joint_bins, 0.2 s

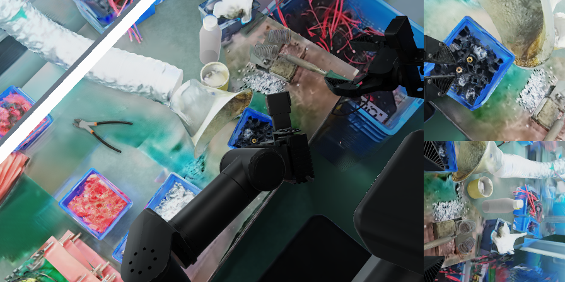R joints 51 -30 -42 -154 -57 50 -6, 342 -334 237, 80 13 -58, 16 -99 0, 108. L joints -63 13 -95 -102 117 29 70, 331 -130 92, 33 -24 -91, -58 -81 0, 19. Camera 176 227 1117, 24 -25 -94, -72 -69 0

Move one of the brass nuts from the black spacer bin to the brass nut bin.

128 128 128 128 128 128 128 255 127 115 126 155 132 135 119 47
